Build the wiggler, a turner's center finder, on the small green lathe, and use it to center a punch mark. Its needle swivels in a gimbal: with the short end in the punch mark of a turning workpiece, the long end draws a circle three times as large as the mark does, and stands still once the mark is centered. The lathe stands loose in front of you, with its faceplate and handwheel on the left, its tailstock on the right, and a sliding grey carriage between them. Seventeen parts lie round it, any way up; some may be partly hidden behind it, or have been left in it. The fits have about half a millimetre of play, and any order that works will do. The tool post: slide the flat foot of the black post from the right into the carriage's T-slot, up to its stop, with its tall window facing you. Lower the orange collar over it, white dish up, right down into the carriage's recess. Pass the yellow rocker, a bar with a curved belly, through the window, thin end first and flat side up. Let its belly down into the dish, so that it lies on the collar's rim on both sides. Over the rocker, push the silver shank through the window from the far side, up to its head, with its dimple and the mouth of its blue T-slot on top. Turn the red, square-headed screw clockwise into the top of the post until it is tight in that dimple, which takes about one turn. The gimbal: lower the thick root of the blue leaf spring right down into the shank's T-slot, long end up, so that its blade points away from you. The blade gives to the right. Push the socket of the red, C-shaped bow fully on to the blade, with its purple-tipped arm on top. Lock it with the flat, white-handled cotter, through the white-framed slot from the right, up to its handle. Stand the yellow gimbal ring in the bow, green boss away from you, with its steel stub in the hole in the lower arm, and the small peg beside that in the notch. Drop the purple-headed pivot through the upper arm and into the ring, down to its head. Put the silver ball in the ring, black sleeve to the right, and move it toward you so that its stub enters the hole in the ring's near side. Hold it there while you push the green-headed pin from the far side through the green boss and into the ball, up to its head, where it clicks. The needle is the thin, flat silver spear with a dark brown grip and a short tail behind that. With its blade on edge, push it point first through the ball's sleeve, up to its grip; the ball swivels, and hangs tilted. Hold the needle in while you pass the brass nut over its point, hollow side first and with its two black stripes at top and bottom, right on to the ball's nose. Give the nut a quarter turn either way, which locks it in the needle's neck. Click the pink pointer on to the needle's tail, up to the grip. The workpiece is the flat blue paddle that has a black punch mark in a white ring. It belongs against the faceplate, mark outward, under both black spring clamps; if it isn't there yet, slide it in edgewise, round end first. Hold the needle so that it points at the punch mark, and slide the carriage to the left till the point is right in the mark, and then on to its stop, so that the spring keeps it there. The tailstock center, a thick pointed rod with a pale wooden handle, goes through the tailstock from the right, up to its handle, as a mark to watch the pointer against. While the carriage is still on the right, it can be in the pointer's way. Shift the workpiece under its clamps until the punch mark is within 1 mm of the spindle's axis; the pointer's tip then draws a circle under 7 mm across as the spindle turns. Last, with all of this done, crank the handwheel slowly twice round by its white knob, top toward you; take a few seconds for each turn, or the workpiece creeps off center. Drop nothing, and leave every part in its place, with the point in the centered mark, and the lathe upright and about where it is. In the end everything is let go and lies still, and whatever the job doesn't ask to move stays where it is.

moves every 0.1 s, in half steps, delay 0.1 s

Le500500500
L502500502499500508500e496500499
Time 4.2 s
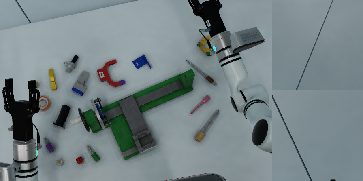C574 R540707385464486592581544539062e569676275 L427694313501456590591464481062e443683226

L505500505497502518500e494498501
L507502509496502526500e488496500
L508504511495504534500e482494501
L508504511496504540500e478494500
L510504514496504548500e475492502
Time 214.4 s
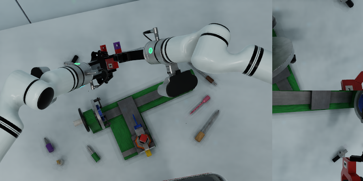C574 R484719338443578525420455459023e581654297 L479728336540579547480458588032e420655252

R496502497
R498500498500500500477
R498500498500500500477
R498502498500500500488
R498502498500500500488
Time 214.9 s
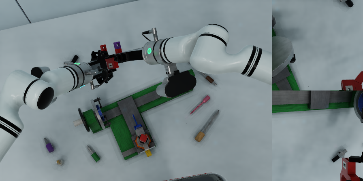C574 R484720338443578525421455459014e581654296 L479727336540578547480458588032e420655252

R500502498500500500488
hold
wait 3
L500500498500500500514
L500500500500500500511
L500500500500500500508
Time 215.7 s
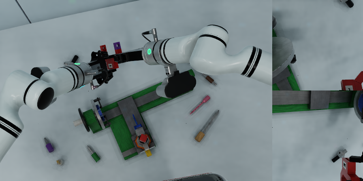C574 R484720338443578525421455459014e581654296 L479727336540579547480458588040e419654251

hold
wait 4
L490478486
L478456474
L463456464505496493500
L463464456508492485500
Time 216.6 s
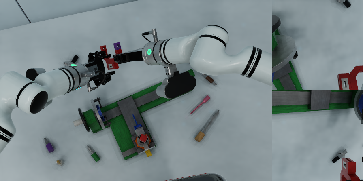C574 R484720338443578525421455459014e579654297 L477720332543576549479456587041e415654244

R503514480494498485490 L462486447512488478500
R508526461488498472490 L468496448517486472500
R504528450489496468490 L469504442515484468500
R504530452489496466490 L470500445516484466500
R504530450487496466490 L474500447514482464500
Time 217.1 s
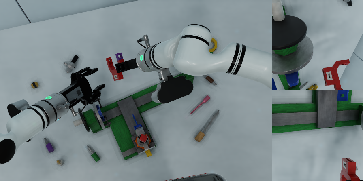C574 R486725331459589519413468462014e572650299 L471716320553558562463450578041e409660220

R502528450487496468490 L476498448514480464500
R504530448489496468490 L476498448514482462500
R506530448489496468490 L480498446512484461500
R504528452489498470490 L485496453512484463500
R503524458490498474490 L488496460511486469500
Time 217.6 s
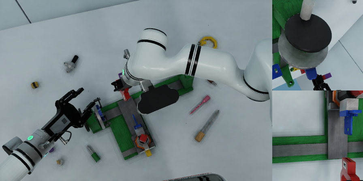C574 R489734318489599507407492463014e551646298 L464715306557529577439453563041e424672194

R502518464493498479490 L491496468510490475500
R502510478496498487490 L497496483506494485500
R500504486 L496496487504496488500
R504502490 L494496485506496489500
R506502491 L492500485506494489500
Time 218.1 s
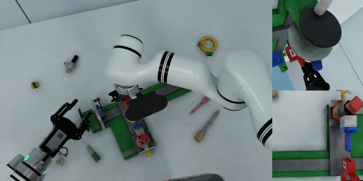C574 R489736313498600503408499462014e541644295 L461714301556516582429458556041e433676190

R507502495 L498498489504496490500
R507500497 L498498489504496490500
R506500499 L496498489505496493500
R509500497 L496498489504496490500
R508502499 L497496491503498492500
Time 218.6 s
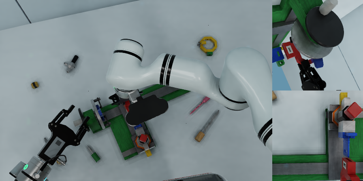C574 R489736311498600503408499462014e542645295 L460714298554509584425460553041e436677189

R506502501e501490506 L499498496
R504500503e499488504
R497496506
R499498504
hold
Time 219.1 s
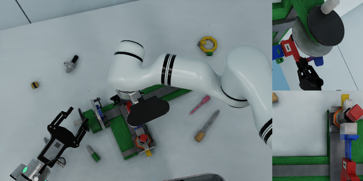C574 R490737311499600503408500462014e542644296 L460714297554507584424462552041e437677189

hold
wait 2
R500502500498502500490
hold
hold
R497500495
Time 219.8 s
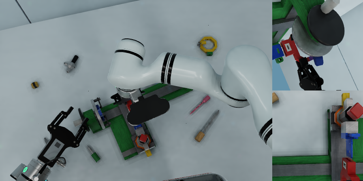C574 R490737311499600503407500463014e542644296 L460714297554507584424462552041e437677189

hold
hold
hold
R502500498
R503500496
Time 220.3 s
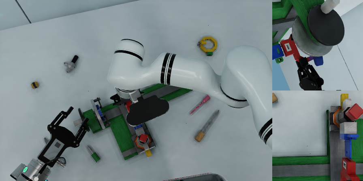C574 R490737311499600502407500462014e542644296 L460714297554507584424462552041e437677189

R505500495
R507500497
R509500497
R509502497
R509502493
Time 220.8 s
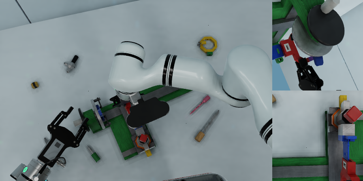C574 R490736310498600503407499462014e543644296 L460714297554507584424462552041e437677189

R509502491502500498490
R512502488
R513502484502500500490
R515502480504500503490e524496512
R500500500
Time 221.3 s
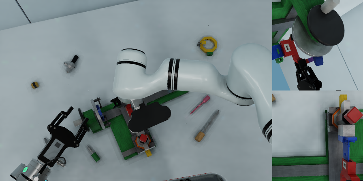C574 R490736309496600508407499463014e545644297 L460714297554507584424462552041e437677189

R500500500500500500490
hold
R503502496
R504502499
R504502499
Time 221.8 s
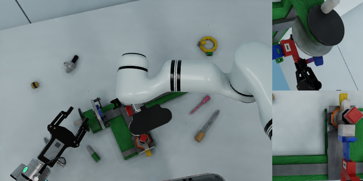C574 R490736309495600508407499463014e546643298 L460714297554507584424462552041e437677189

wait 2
R501500504
R498500510496500497490
R499500508
R494498509498500500490
R494498513496500497490
R495498515496500497490
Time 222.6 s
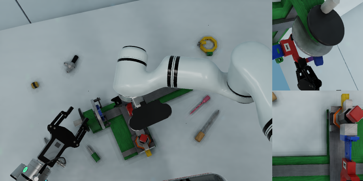C574 R490736311498600505407500463014e544643297 L460714297554507584424462552041e437677189

R497500508496500497490
R499500506
R498498500
R499498492
R501498496
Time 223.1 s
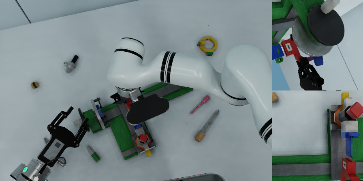C574 R490737310499600502407499463014e542642296 L460714297554507584424462552041e437677189

R503500507
R503500509
R501498506
R501498506
R501498508
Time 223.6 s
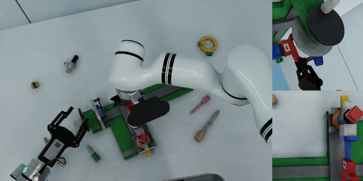C574 R490737310499600502407500463014e542643296 L460714297554507584424462552041e437677189

R499500506
hold
hold
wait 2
R500500498498500500490
R503502496496500497490
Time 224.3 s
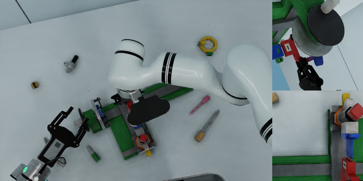C574 R491736311499600503407500462014e542642296 L460714297554507584424462552041e437677189

R503502496
R501500496
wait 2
R500500498
R498500500
hold
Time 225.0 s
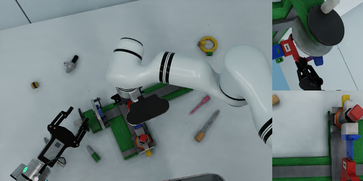C574 R491737311500600501407501463014e541642296 L460714297554507584424462552041e437677189

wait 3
R500500498
R501500496
R503500494
R505502497
R506500499
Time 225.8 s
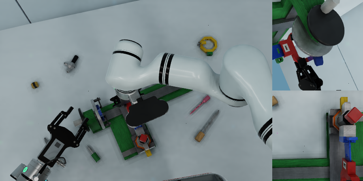C574 R490737309500600501407500462014e541643296 L460714297554507584424462552041e437677189

R504500499
R507500497
R507500497
R507502493
R508502491
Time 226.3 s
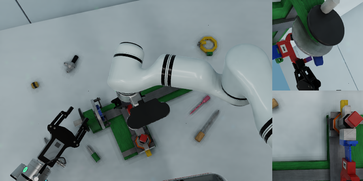C574 R491737308500600501407500463014e543643296 L460714297554507584424462552041e437677189

R510500489
R510498489e511490508
R510496489e509488509
R508496489
R506498491
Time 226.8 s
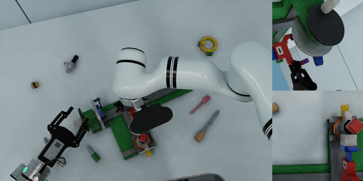C574 R492736306500600502407501463014e545642298 L460714297554507584424462552041e437677189

R505502493
R505502495
R505502497
R505500497
R505500497
R505502497
R505502497
R503502496
R503504496
R500506498
R500508498
R500500500
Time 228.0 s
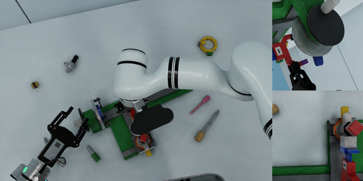C574 R493736305500600502407500463014e545642298 L460714297554507584424462552041e437677189

hold
R500500500
hold
R500500500500500500514 L488516486487502506485
R500500500500500500511 L478532472474506512485
R500500502500500500508 L467542464469508517490
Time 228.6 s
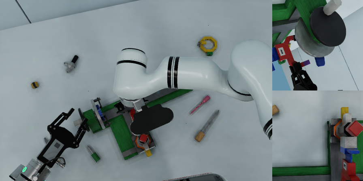C574 R493736305500600501407501463019e545641298 L459715296555513583425464555032e435675188

R495498505 L468542462469508519500
R495472503 L468542462469508519500
R496446501 L468542462469508517500
R499430506 L469536467473508516500
R501426508 L472530471477508517500
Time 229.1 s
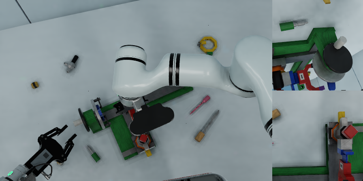C574 R493728304500600500407500463023e545638299 L451726286556545570434473570026e421664184

R499436508 L479524478482506513500
R499466508 L476528474477508515500
R501488506 L473536467471508516500
R501496504 L465536468471510518500
R499498504 L467536466471510518500
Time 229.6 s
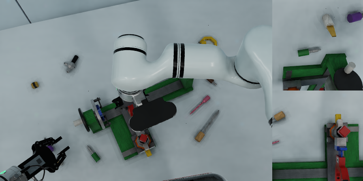C574 R493720304500600501407501463023e546633301 L446734279554565553441484579026e411656188

R499498504 L479520482484506514500
R499498504 L480516485486506512500
L481522479480506509500
L479520480482508511500
L485512490491504507500
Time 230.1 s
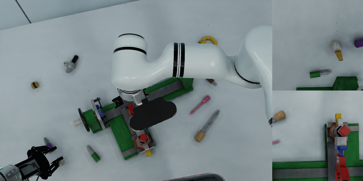C574 R493720305500600501407501463023e546633301 L441740273549578538446493584026e405650195

L487510490493504505500
L488512488489502506500
L489510490491502507500
L489508492493504505500
L491508491493502505500
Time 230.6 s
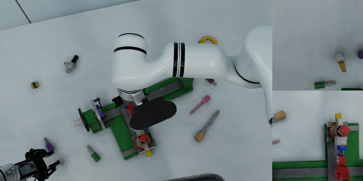C574 R493720305500600501407501463023e546633301 L439743271547582532447497585026e403648198

L489508492493502505500
L491508492493504505500
L491506494493502503500
L494504497
L496502497
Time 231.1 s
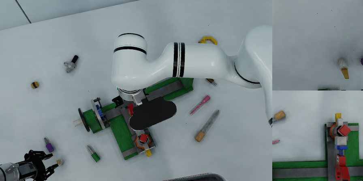C574 R493720305500600501407501463023e546633301 L437745270545585526449500586026e402648202

hold
hold
L500526498
L500552500
L506538503
L509530506
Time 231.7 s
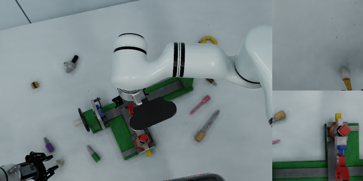C574 R493720305500600501407501463023e546633301 L437751269545586526449501586026e403651203

L505536505
L506536501
L506518503
L506516503
L505518505
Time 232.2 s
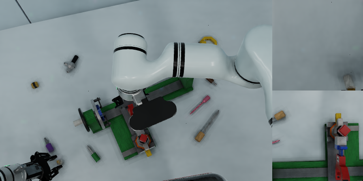C574 R493720305500600501407501463023e546633301 L438758270545585526449501586026e405656205

L509518506
L507512505
L506510503
L506510503
L506512503
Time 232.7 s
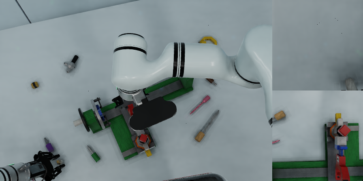C574 R493720305500600501407501463023e546633301 L439761271545585526449501586026e407658207

L505512505
L506508503
L504502503
hold
L500502500502500502474
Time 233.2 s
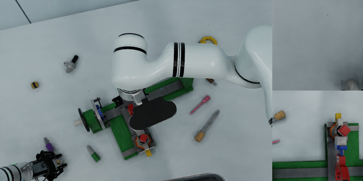C574 R493720305500600501407501463023e546633301 L440763271545585526449501586026e408659207

L500502500502500502474
L500500498500500500485
L498500498500500500485
L498500500500500500485
hold
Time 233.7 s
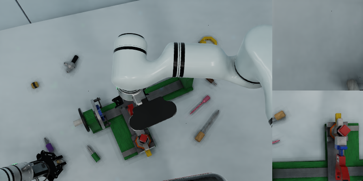C574 R493720305500600501407501463023e546633301 L440763271545585527449500586015e407659207

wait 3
R504500503493514505500 L500472500
R507500505486526510500 L500444500498498498490
R513500508482530511500 L512436504495490491490
R511500506482528509500 L527440508490482486490
R509502506489520506500 L529456507492486487490
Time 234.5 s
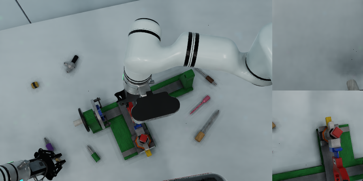C574 R494719305493599492403492479023e552635302 L443753272547584527444505582015e404654205

R507502505489520508500 L529458511494486487490
R508500503484526510500 L540450515491480482490
R509500506489522506500 L533460511494486487490
R509502506489520506500 L531460511492484487490
R508500503486524510500 L538452516489478482490
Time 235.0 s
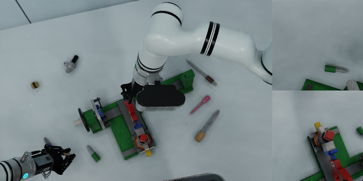C574 R495719306484597483401484499023e560637304 L452742275554579528433519572015e403650205

R509502506489520506500 L530462513494486485490
R510500504487520508500 L531462519494486485490
R508498503484526512500 L541456523489478480490
R511502506489520506500 L531466521494486487490
R509502506489520506500 L528470525492486487490
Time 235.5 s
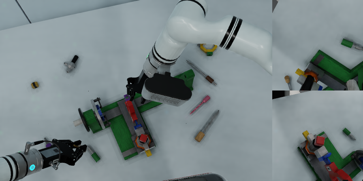C574 R497719308472593476405477522023e569641303 L461731280561573532426537557015e402649206

R505500505484528510500 L539462535487480480490
R510502504489520506500 L533472523492488485490
R510502504489518506500 L534478530492488485490
R506498503484526510500 L542474543485482479490
R510502504489520506500 L533478534492490485490
